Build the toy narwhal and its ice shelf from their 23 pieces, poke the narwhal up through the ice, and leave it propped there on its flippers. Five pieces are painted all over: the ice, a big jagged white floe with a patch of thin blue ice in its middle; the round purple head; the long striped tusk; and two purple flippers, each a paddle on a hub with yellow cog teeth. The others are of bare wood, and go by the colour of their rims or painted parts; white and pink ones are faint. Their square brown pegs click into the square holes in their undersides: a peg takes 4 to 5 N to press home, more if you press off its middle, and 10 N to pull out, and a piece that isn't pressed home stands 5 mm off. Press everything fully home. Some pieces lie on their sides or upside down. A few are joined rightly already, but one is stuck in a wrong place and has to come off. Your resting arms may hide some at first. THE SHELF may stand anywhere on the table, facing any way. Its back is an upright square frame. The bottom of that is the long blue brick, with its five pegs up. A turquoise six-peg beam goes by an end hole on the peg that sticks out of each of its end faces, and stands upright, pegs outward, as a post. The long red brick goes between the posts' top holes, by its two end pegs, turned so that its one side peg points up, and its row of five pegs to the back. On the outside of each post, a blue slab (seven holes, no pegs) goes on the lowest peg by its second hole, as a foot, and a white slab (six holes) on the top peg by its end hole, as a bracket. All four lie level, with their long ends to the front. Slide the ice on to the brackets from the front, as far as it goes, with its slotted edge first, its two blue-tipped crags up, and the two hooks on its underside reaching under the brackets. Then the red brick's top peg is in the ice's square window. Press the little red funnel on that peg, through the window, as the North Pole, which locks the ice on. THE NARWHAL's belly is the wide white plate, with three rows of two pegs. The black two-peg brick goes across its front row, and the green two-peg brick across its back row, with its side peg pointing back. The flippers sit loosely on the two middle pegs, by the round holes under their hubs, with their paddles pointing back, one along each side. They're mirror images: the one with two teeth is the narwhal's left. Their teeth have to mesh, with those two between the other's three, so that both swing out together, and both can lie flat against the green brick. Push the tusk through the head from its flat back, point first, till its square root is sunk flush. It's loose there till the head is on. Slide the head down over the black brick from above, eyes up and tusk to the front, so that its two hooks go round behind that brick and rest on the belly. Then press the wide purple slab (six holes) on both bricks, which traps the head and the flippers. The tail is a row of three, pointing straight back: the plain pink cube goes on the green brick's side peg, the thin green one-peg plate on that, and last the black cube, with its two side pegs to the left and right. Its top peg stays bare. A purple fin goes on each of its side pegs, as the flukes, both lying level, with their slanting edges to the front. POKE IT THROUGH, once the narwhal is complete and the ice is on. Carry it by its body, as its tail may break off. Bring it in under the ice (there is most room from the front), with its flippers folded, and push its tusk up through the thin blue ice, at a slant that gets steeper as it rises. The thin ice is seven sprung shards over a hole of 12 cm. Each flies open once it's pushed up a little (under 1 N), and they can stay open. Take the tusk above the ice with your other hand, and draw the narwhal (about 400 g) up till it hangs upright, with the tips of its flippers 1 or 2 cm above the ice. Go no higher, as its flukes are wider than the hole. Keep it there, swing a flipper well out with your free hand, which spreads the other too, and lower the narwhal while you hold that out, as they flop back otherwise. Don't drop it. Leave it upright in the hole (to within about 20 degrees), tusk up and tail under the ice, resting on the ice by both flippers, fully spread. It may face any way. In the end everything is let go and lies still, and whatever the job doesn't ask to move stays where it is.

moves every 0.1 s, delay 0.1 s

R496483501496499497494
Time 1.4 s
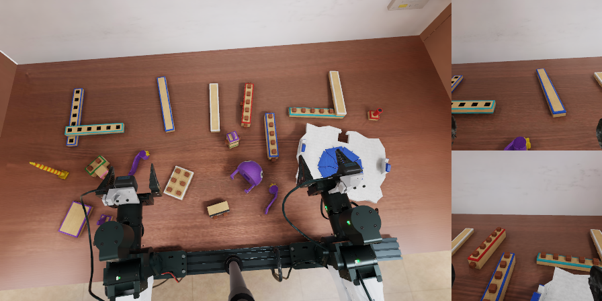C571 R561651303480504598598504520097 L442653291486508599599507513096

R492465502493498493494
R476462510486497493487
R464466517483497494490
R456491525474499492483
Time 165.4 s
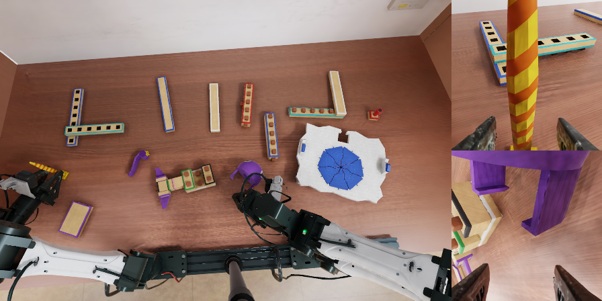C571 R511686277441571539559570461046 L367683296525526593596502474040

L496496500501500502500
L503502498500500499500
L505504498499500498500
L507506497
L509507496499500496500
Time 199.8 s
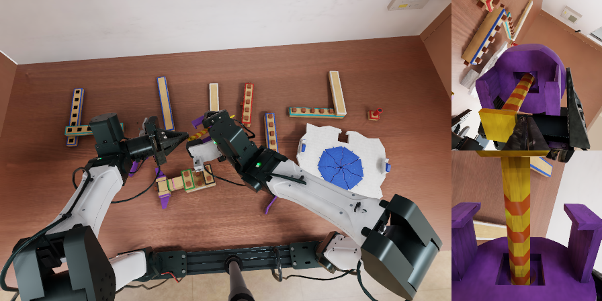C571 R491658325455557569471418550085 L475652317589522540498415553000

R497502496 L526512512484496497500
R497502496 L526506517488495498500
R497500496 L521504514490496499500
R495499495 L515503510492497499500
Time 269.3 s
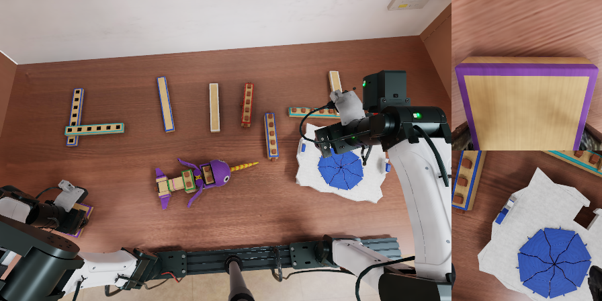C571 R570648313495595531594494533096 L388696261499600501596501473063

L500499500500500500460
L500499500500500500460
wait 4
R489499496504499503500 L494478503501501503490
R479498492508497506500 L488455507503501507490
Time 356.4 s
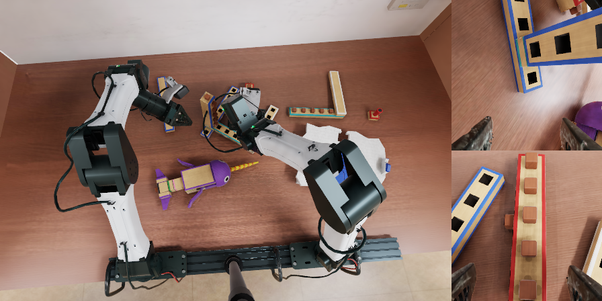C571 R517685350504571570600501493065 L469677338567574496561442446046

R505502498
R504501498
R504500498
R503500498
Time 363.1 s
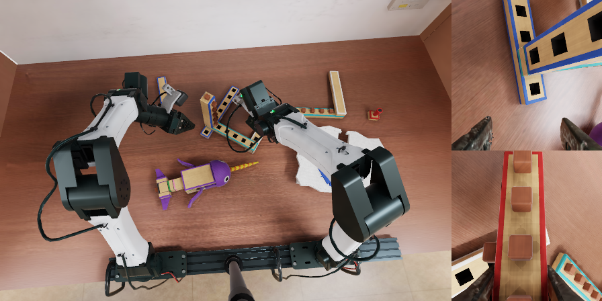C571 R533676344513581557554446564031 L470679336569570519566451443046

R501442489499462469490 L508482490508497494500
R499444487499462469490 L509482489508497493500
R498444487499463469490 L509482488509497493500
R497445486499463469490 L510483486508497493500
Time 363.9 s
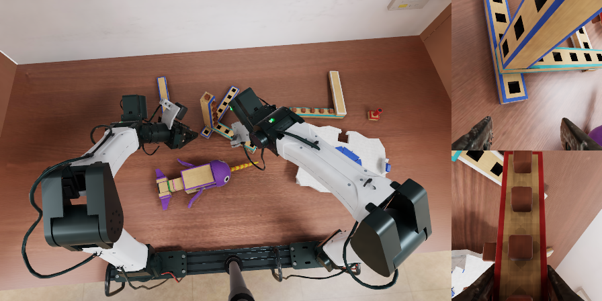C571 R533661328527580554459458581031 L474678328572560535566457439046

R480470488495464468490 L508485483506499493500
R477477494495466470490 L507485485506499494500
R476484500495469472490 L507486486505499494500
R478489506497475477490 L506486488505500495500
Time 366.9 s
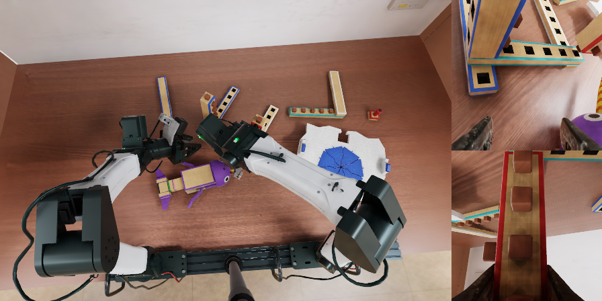C571 R523662324534572561412500548031 L476677319576551540563457435046

R499503499
R499504499
R499503499
R499503499
R499504499
R499504499
R500504499
R499503499
R500503499
R500504499
R500504499
R499504499
R499505499
R499504499
R499505499
R499505499
R499504499
R499505499
R499505499
R499504499
R499504499
R499505499
R499505499
R499504499
R499505499
R499504499
R499505499499500499490
R499506499
R499506499
R499506499
R499506499
R499506499
R499505499
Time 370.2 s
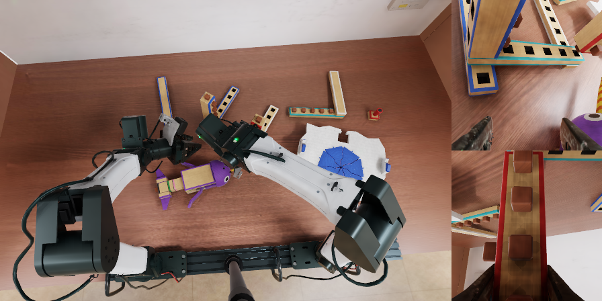C571 R523663324534572561412500548031 L476677319576551540563457435046

R499504499
R499502499
R500502499
hold
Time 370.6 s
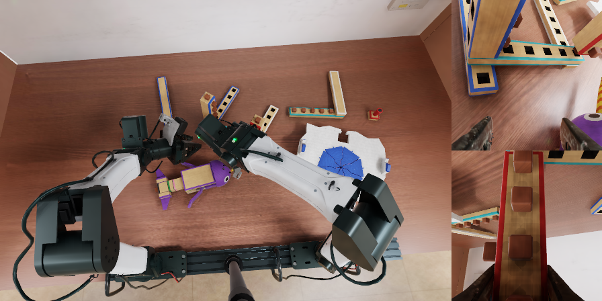C571 R522664324534572561412500548031 L476677319576551540563457435046

hold
hold
hold
hold
hold
hold
hold
hold
R500501499
hold
hold
hold
hold
R501501499
R501501499500500499490
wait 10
R500501499
hold
hold
hold
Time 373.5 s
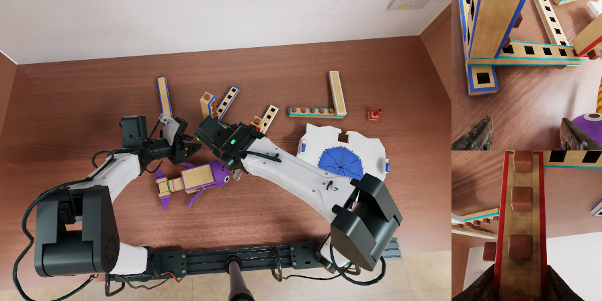C571 R522664323534571561412501548031 L476677319576551540563457435046

hold
R500501500
R500502500
R500503500500500499490
R500503500
R500504500
R500504501
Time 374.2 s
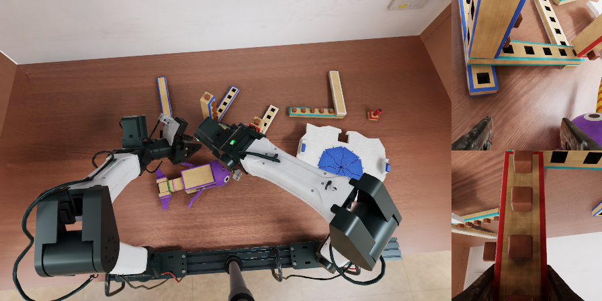C571 R522665323535571561412501548031 L476677319576551540563457435046

R500503500
R500502501
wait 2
R500511496496499503490
R501520492492499505490
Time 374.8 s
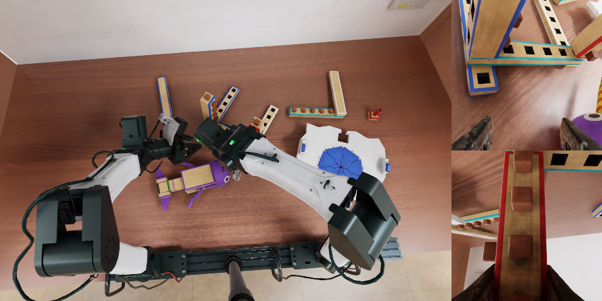C571 R522666323535571561412501548031 L476677319576551540563457435046

R501519492492499506490
R499519489489499506490
R498523487486498506490
R497522487486498506490
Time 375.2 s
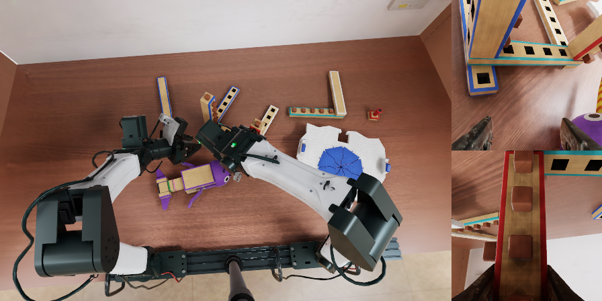C571 R523667323534571562412500548031 L476677319576551540563457435046

R497522487486498506490
R498511494493499503490
R499499501500499500490
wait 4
R500501500499500501516
R499501500499500501516
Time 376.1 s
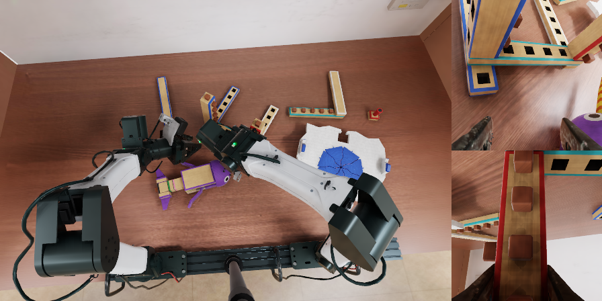C571 R523667323534571562413500549032 L476677319576551540563457435046

R499500500500499501514
hold
hold
hold
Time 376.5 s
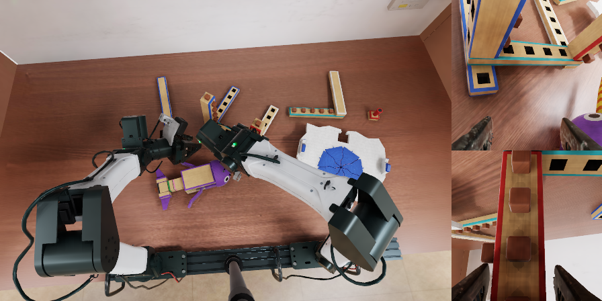C571 R522667323534571562412500548046 L476677319576551540563457435046

R494476495501500503500
R489452491503500506500
R485442489505501508500
R480440489508501511500
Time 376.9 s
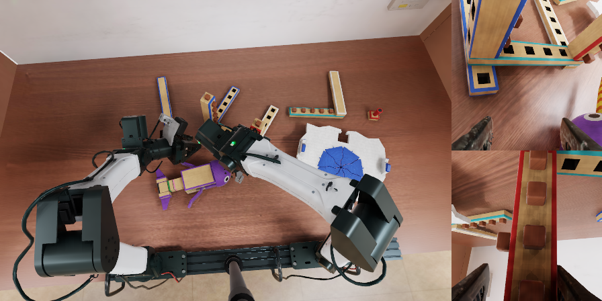C571 R522660320535572560412503547046 L476677319576551540563457435046

R485454495507505518500
R488466503506509524500
R490464504506513532500
R489458503506515537500
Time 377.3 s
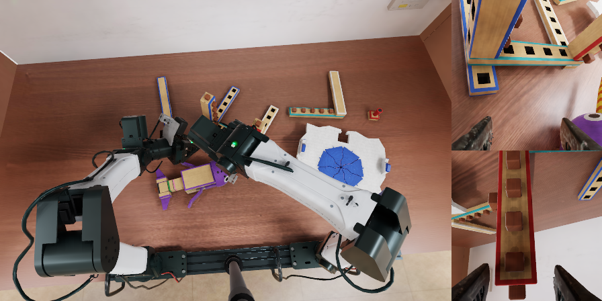C571 R518651318527574562414489551046 L476677319576551540563457435046

R489450503507518543500
R489446502506520547500
R491447501504522549500
R491448501502522550500
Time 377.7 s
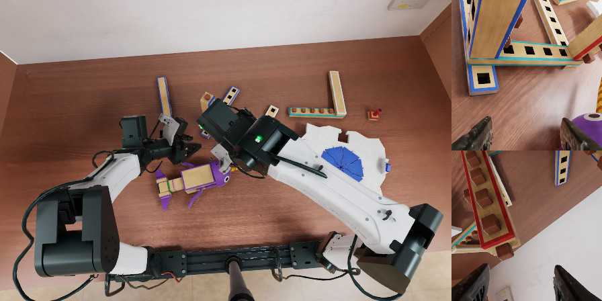C571 R517639319508578562436456563046 L476677319576551540563457435046

R493451502500523551500
R494454503498523551500
R497458506495523550500
R498460509494524549500
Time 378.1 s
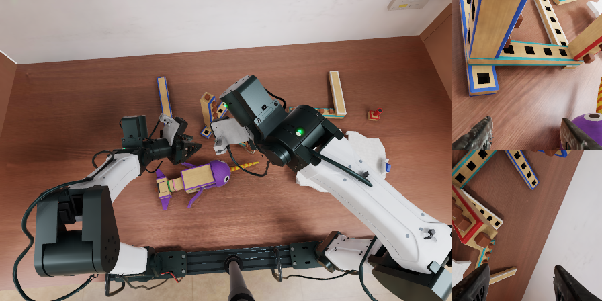C571 R517629321488578562476437574046 L476677319576551540563457435046

R502476513490525546500
R506490515487526544500
R512505525484529542500
R516518533482530539500
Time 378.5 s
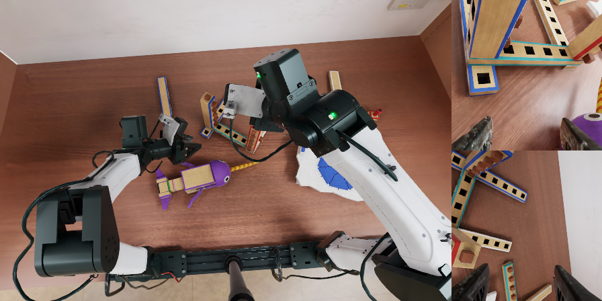C571 R521626329474575560523444580046 L476677319576551540563457435046

R525526541483531537500
R532534545483531535500
R542538542485530531500
R545538539487528527500
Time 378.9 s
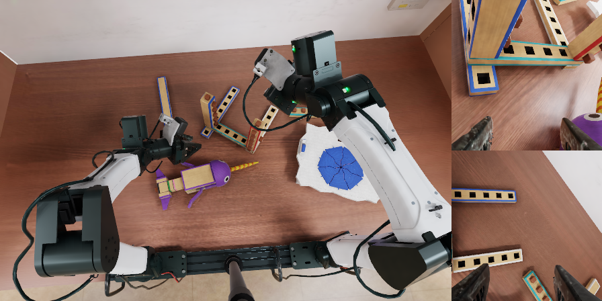C571 R534636346471574561564468570046 L476677319576551540563457435046

R549540533489526523500
R551542530491525520500
R555544524492524518500
R557545521493523516500
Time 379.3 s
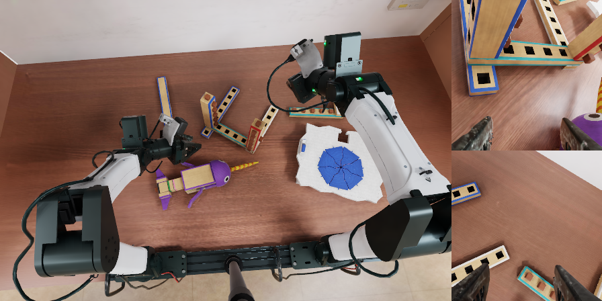C571 R553650358477574563586485549046 L476677319576551540563457435046

R559546515494522514500
R560547511495522512500
R564548504496523509500
R568549500496524506500
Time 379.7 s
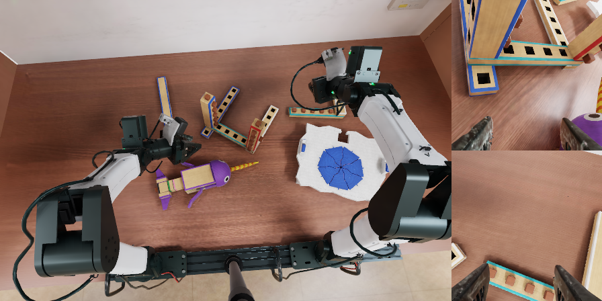C571 R575665364486574565596494527046 L476677319576551540563457435046

R563546495496522505500
R558542492496520505500
R546535491497516504500
R539529491498514503500
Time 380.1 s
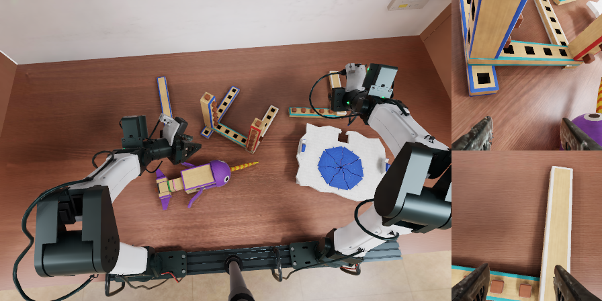C571 R594679362498576565600497507046 L476677319576551540563457435046

R527520493499510503500
R520515494499508503500
R507509499499505503500
R498506501499502503500
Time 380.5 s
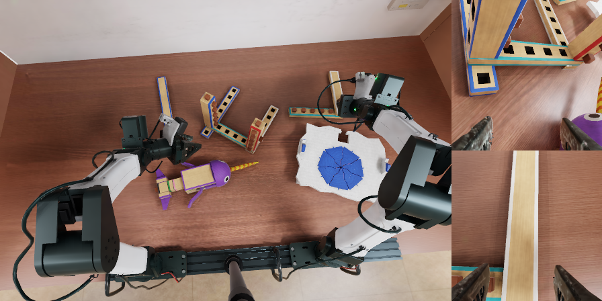C571 R601684360502577564600498500046 L476677319576551540563457435046

R495504503
R494502503
R495502502
R495502502
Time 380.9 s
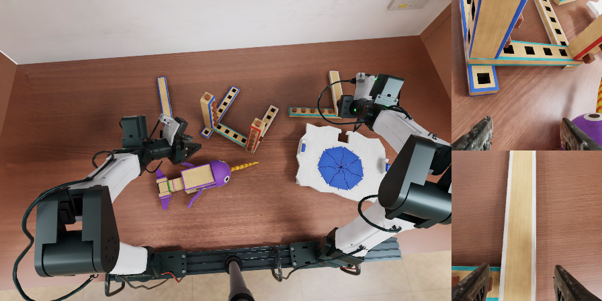C571 R601684360502577564600498499046 L476677319576551540563457435046

R496502502
R496502502
R496502502
R496502502
R496502502
R497502502
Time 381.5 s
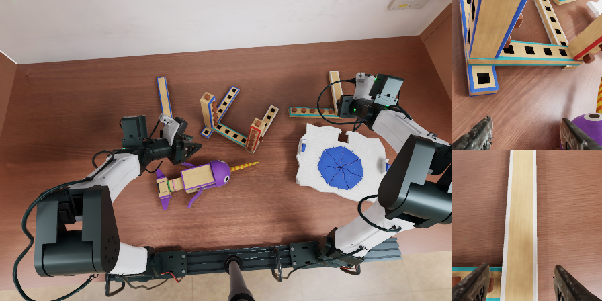C571 R600685360502577564600499498046 L476677319576551540563457435046

R498501502
R499499502
R499498502
R499498502
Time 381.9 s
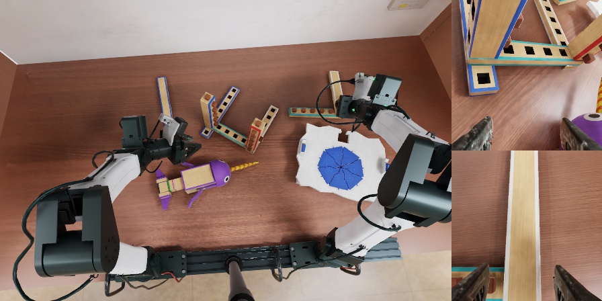C571 R600685360502578563600500498046 L476677319576551540563458435046

R499498502
R499498502
R499498502
R499498502
R500498502
R500498502
R503500517503499499500
R505501531506499498500
R505500534507499498500
R504503529505500499500
R503506524503500499500
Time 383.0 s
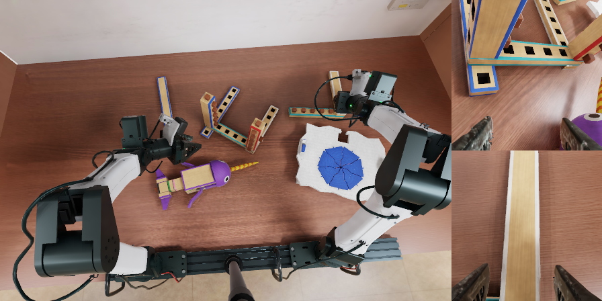C571 R600689368502575566600499499046 L476677319576551540563457435046

R503508521
R502505515
R502502508501501500500
R502499503
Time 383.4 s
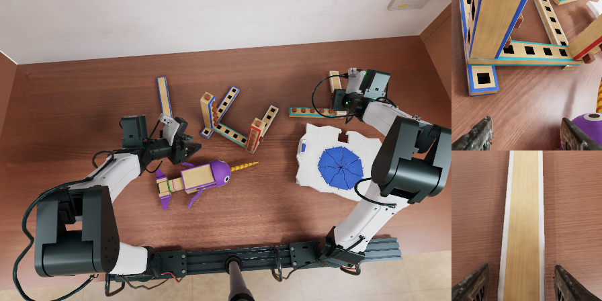C571 R600693371501576565600500499046 L476677319576551540563458435046

R502499501501501499500
R501502499500500499500
R501505496499500500500
R500507494498500500500
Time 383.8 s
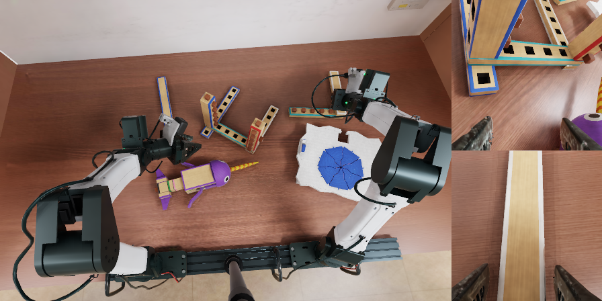C571 R600693372501575566600500499046 L476677319576551540563458435046

R500508494
R500509493
R500510492
R500509492
R500507494
R500505495
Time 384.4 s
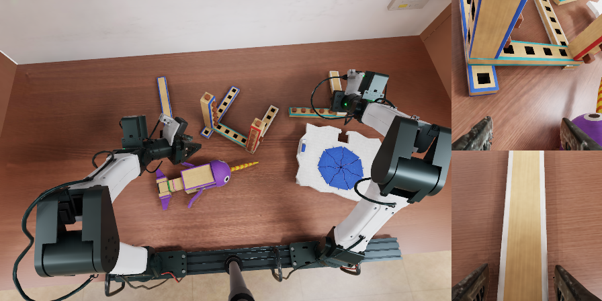C571 R600695371501576565600500499046 L476677319576551540563458435046

R501504496
R501504496
R501504496
R501504496
R501504496
R501503497
R501502498
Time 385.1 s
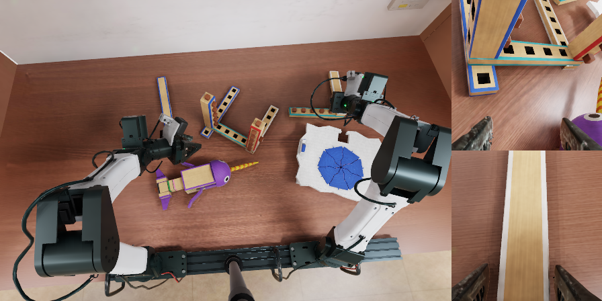C571 R599695370501576564600500499046 L476677319576551540563458435046

hold
hold
R501500499499500500460
R501500499499500500460
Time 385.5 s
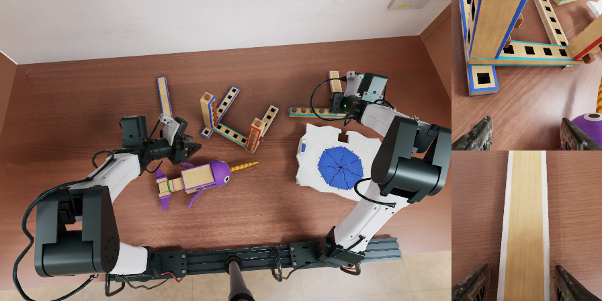C571 R600696370501576564600500498030 L476677319576551540563458435046

R501500500499500500470
R501500500499500500470
R501500500499500500470
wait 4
R505470505503500501490 L501487499502499499500
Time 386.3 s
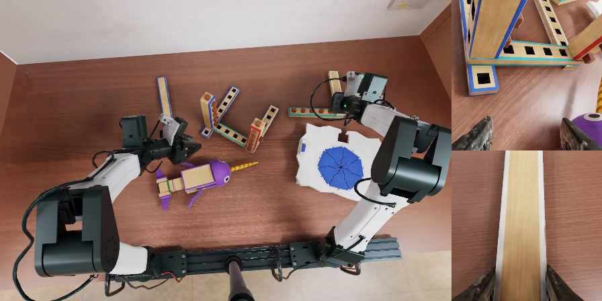C571 R600696370501577564600500498031 L476677319576551540563458435046

R509441510507500502490 L502474498506498497500
R485428506508494507490 L504462494510498496500
R465419503510490511490 L507457491512499495500
R447413499511487516490 L509455487512499493507
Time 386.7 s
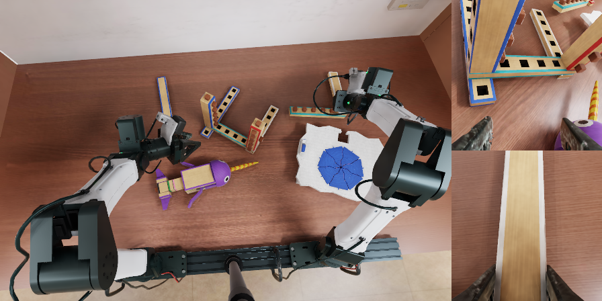C571 R597688366494581559600506501031 L477668318576545547564464432046

R437412495511486519490 L511454485512500493507
R429416490510486522490 L511453483512500492506
R428419487509486524490 L511452483513500492500
R428422484508486525490 L509455485512498493505
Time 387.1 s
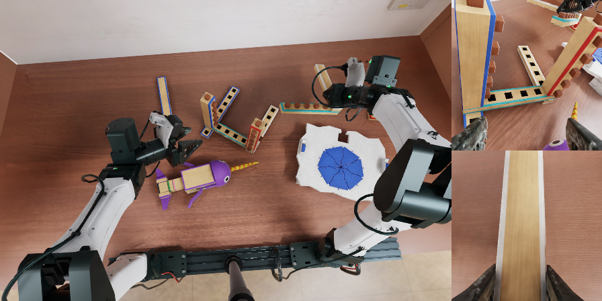C571 R577670360472578556596525513031 L479652315578530555562475426054

R427423482507486525490 L507457487511495493500
R426423480507486526490 L506456488511495493505
R426423478506486526490 L506457488511495493500
R426423476505486527490 L506456489511496493500
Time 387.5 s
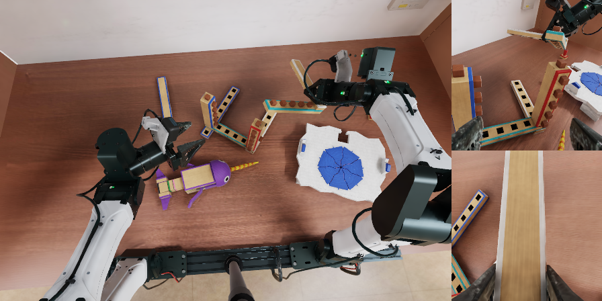C571 R556655352448570549585547524031 L483636310579514560562486422060

R426424473504486527490 L506457489511496492500
R427424472505486527490 L505446490514495492506
R428423471505485527490 L504435490517495491506
R430433467501486527490 L503435491517495491500
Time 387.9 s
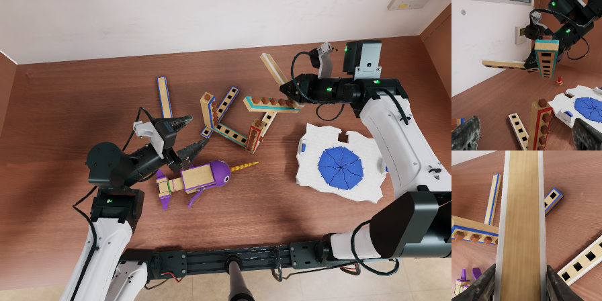C571 R534640344427555540568565534031 L486620304580497561561498420066

R432445461496486527490 L503435491516495491500
R437449461495486525490 L502442491514495491500
R444453461493487523490 L501446491514495491500
R455458467494489520490 L499454493511495492500
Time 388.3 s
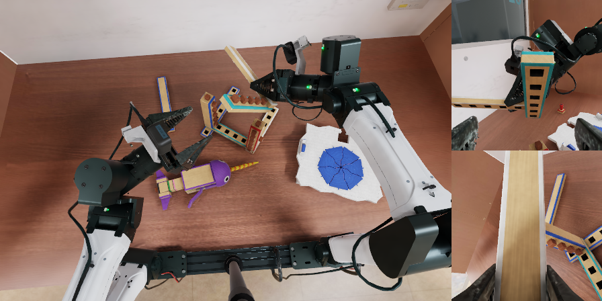C571 R513626336412537528546578542031 L488604300579481559561508421066

R464462469494491517490 L499460495509495493500
R475470474495493512490 L498467497507495494500
R483475478496494509490 L497471498506496494500
R491486488497498506490 L498492503502497497500
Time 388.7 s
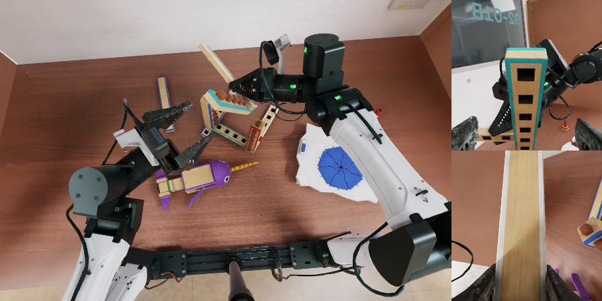C571 R503620331406528521534586538031 L489597298577474558562512422066

R496495496498500503490 L501510508498498500500
R498499498 L502515509496499501500
R498500499500501501490 L502515507496499502500
R498500499 L501510505
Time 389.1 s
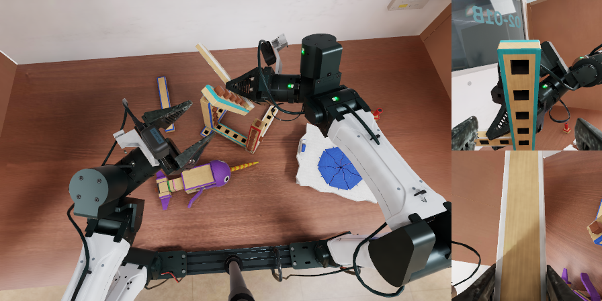C571 R502620331406527521533587536031 L490598299577475558562511422066

R498499498 L501507504
R498498498 L500505503
R498498497 L500505503
R498498497 L500505503
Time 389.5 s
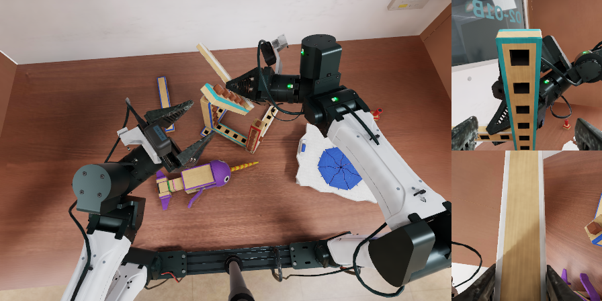C571 R502621331406527521533588535031 L490599300577476559562511422066

R498497497 L500505503
R498497497 L500505503
R498497497 L500505503
R498497497 L500505503
R498497497 L500504503
R498497497 L500502502
R498497497 L500502502
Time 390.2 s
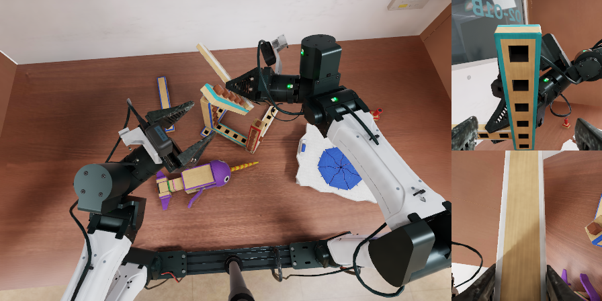C571 R502621331406527521533588535031 L490600300578477559562511422066

R499497497 L500501502
R500497498 L500501502
R500497498 L499501502
R500496498 L499501502
R500496498 L499501502
R500496498 L499501502
R500496498 L499501502
R500496498 L499501502
R500496498 L499501502
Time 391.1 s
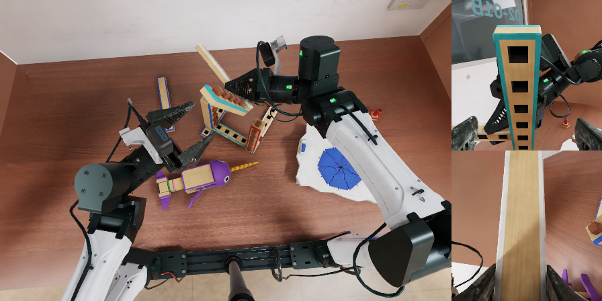C571 R501621331406526521533588535031 L490600300578477558562511422066

R500496498 L501489508502497498500
R501496498 L503477514505495496500
R501498499 L508475517504496497500
R500500500500500500490 L512476518503496498500
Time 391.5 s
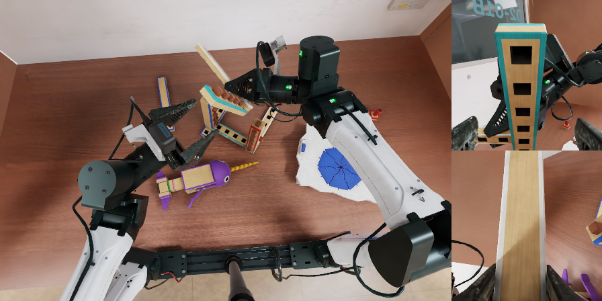C571 R501621331406526521532588536031 L492600303577476560563509423066

R501500500 L515480517502497498500
L515478514504497498500
L512479513504497498500
L509479511504496498500
